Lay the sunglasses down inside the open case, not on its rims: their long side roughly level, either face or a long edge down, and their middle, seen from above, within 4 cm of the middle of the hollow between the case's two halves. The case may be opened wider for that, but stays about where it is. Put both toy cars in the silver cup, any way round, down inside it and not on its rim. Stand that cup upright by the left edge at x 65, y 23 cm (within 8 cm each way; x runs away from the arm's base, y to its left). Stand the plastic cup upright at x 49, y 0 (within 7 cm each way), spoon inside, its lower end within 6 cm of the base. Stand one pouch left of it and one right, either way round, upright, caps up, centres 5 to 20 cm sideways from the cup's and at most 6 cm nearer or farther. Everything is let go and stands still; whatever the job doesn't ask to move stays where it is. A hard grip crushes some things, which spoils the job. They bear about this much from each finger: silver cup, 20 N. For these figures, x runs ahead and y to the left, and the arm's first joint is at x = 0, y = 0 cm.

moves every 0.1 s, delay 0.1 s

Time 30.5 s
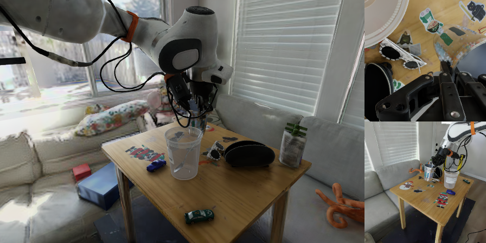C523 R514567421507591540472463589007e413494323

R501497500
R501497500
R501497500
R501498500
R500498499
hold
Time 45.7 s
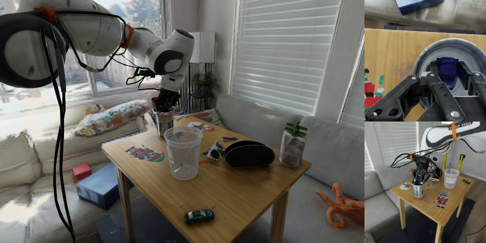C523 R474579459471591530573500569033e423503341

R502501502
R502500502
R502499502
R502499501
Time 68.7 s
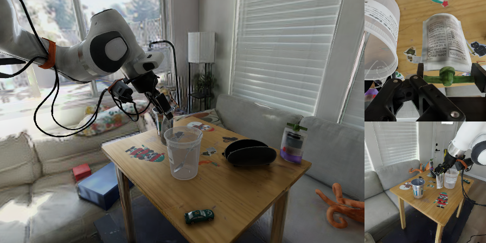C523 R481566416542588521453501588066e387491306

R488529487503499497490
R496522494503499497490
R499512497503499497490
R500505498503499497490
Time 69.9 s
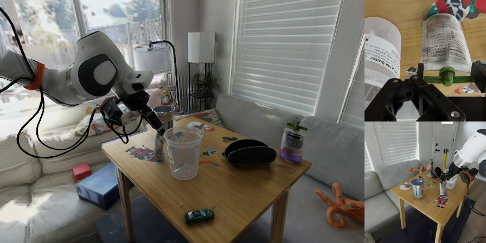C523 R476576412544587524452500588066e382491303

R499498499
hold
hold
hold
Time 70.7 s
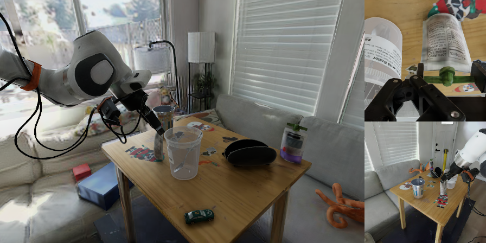C523 R476575411545586524453500588070e381492302

R500501501500500501515
R496491499500500501506
R491482496
R494465485497501505500
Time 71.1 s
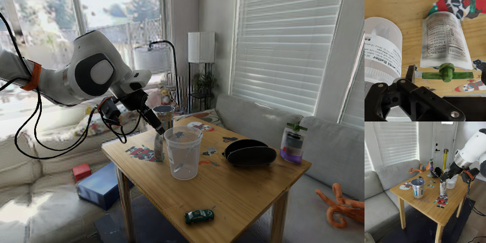C523 R476575411545586524453500588089e380492301

R495453474495502509500
R512456456492503515500
R528467443491503520500
R540482435490504526500
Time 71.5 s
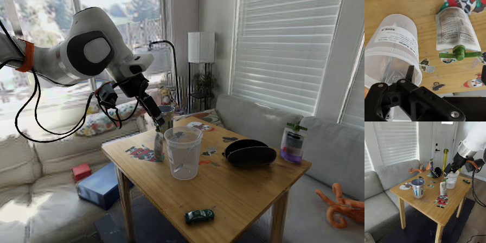C523 R478563402540590518458501591089e379492298

R547493434489505530500
R550500437488505533500
R552505441488505534500
R554510445489506535500
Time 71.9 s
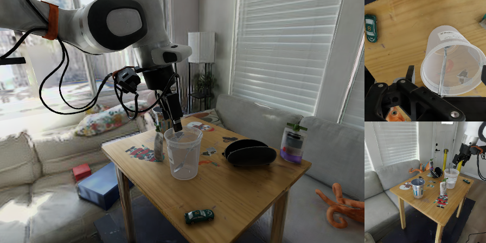C523 R492559378516599505466501594089e387491300

R555513447490506536500
R556518448491506535500
R557521449493505534500
R552533456494504531500
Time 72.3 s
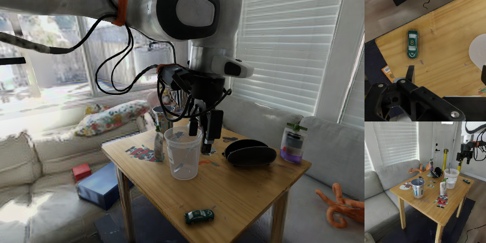C523 R507564356484598494475502597089e408492312

R547544463496504528500
R529549482498502521500
R512549497499500516500
R501530507501498510500
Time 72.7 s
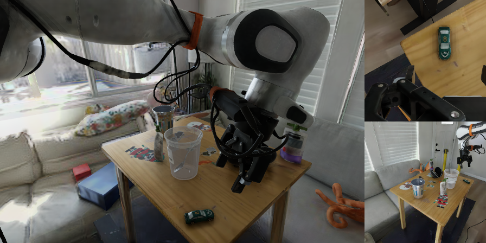C523 R519578341460591490482502598089e431501321

R495510511502498506500
R495496511503498503500
R495491510503498502500
R494491510503498503500
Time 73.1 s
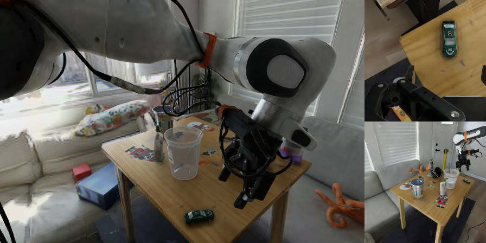C523 R520585341456589489482503598089e437504324

R493493509503498503500
R495496508502498502500
R497498505
R498500502
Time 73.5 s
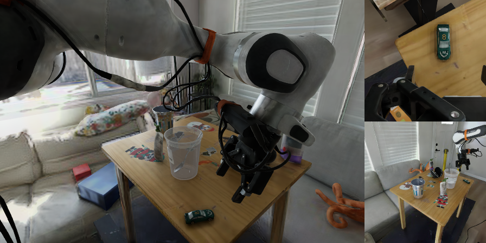C523 R519583343454588490480501598089e437504324

hold
hold
R501501498
hold
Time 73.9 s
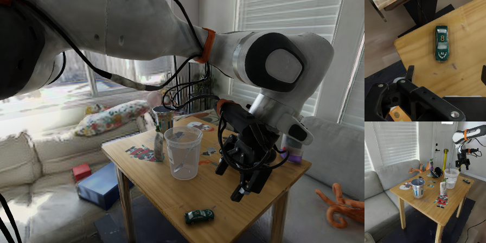C523 R519583344454588490479500598089e437504324

hold
hold
hold
R493515501500501500462
R486529501500501500462
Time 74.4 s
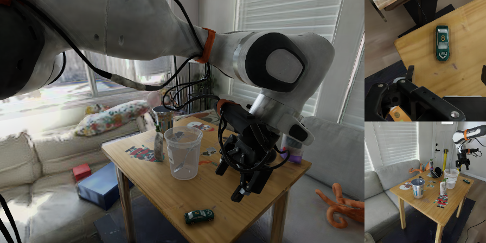C523 R519583344454588490479500598087e437504324

R479543500500501500464
R475551498500502499475
R476543497501502498485
R478532497501502497500
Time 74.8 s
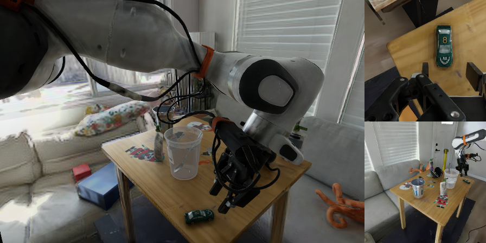C523 R514594343451587489479501598052e436504325

R485516498501502496500
R490505500501502496500
R494500501501501496500
R496499502501501496500
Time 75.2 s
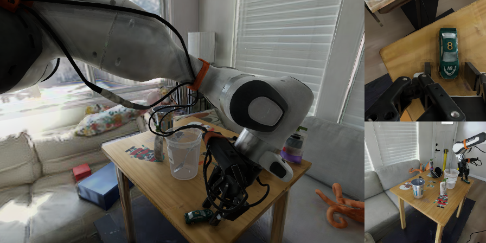C523 R510601342451586490480500598050e435503324

R498500502501501496500
R498501502501501496500
R498500501500501497500
R497500501
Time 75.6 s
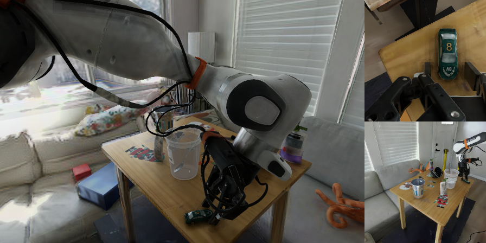C523 R510601343452587490480500598050e433502323

hold
hold
hold
R502500498
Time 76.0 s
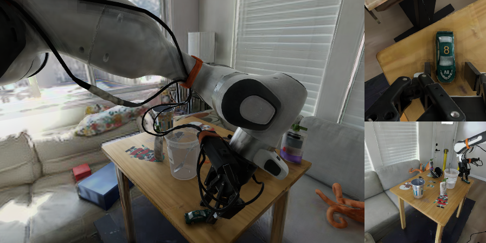C523 R509600343454588491481500598050e431501322

R502500498
R502500498
R502500498499500500460
R502500498499500500460
R502500498500500500460
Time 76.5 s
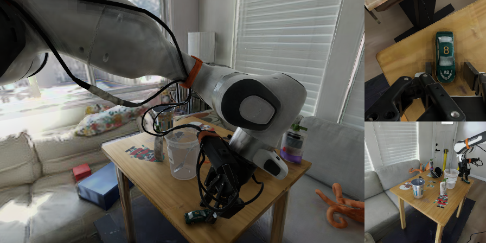C523 R509600343454588491481500598042e431501322

R502500499500500500463
R502500499500500500474
R502500499500500500474
R502500499500500500474
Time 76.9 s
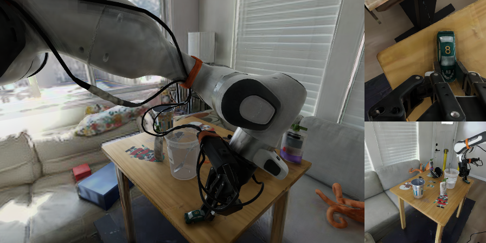C523 R509600343454588491481500598026e431501322

R502500500
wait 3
R503489501
R504479501500499500490
R504455500501494497490
R501435500501489496490
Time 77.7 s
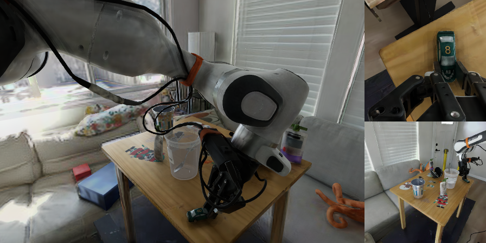C523 R511598343456589491480500598026e431500322

R493420510503483493490
R486414520504479491490
R478422538505475490490
R472434551506473489490
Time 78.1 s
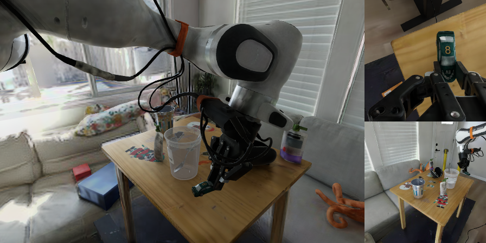C523 R513577347466593487466501594026e425497320

R468448562507470489490
R467459566508469489490
R470467569510467488490
R472473570512466488490
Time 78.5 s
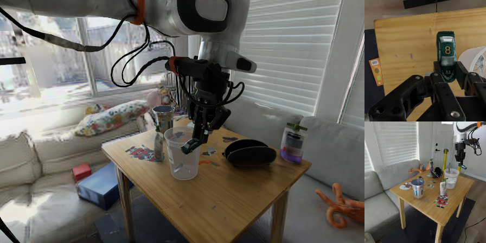C523 R506559368483598487441500581026e414494319

R472479570513465488490
R471482571514465489490
R470486572516465491490
R469489574517465492490
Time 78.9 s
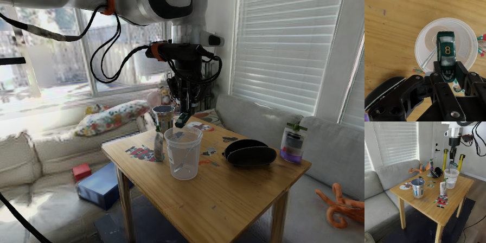C523 R499551392499600496418502557026e408492318

R468493576518465495490
R468496577519465496490
R468500578518467498490
R469504579518468499490
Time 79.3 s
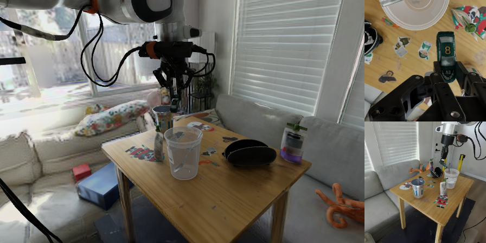C523 R490547416505599514403502526026e405492319

R471508581517470501490
R473511583516472501490
R475512584514474502490
R475513585513476502490
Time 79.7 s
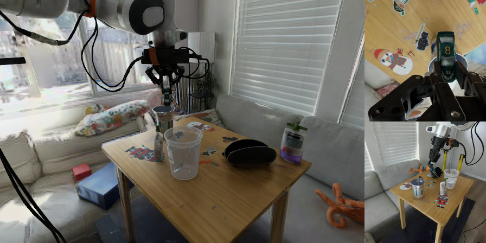C523 R481549439500595531400501497026e407493324

R482520566510482503490
R489527548508486503490
R496522527506491502490
R500512514504494501490
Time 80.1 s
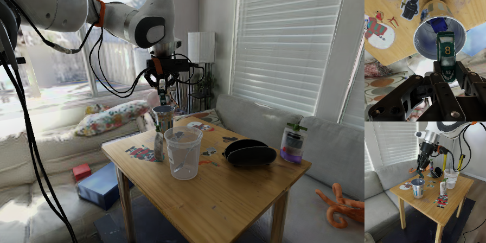C523 R475555457493592538402500481026e412496332

R499502507503497501490
R497497504503497501490
R497496504503498501490
R497498503502498501490
